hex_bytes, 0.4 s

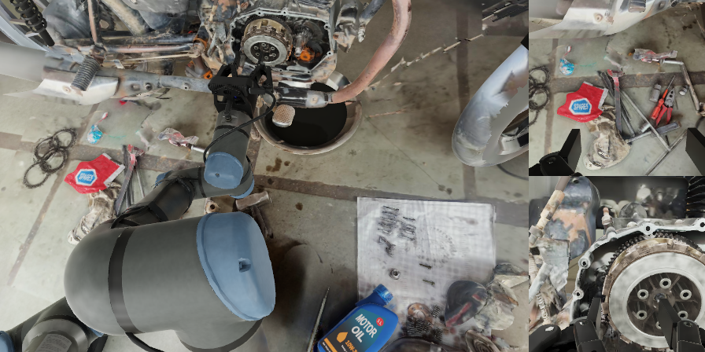R -104 559 553, 16 0 99, 99 0 -16, 51. L -608 443 283, 9 86 50, 97 4 -24, 88. Camera 971, -11 91 40, 99 12 0

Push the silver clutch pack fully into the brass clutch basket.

81094D82675C805801000800800800800800800000
